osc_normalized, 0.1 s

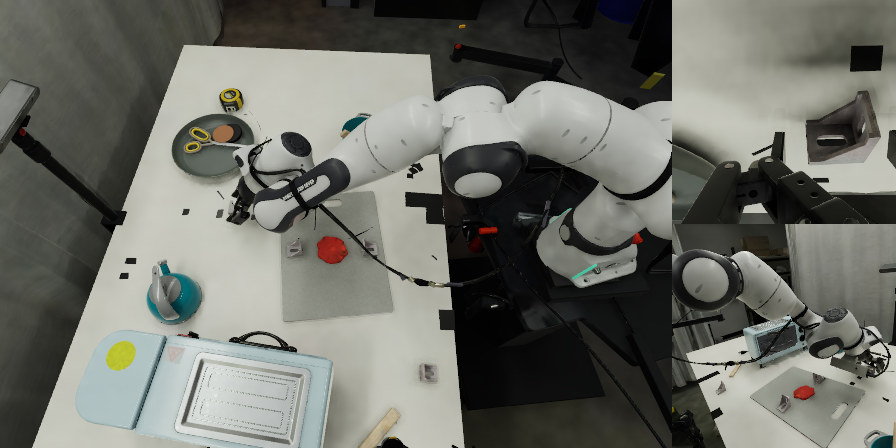R 824 -222 25, 58 -6 -81, 11 99 0, 75. Camera 585 343 930, -4 -48 -88, -100 8 0

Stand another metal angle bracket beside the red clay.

[0.000, 0.000, 0.000, 0.000, 0.000, 0.000, 0.21]
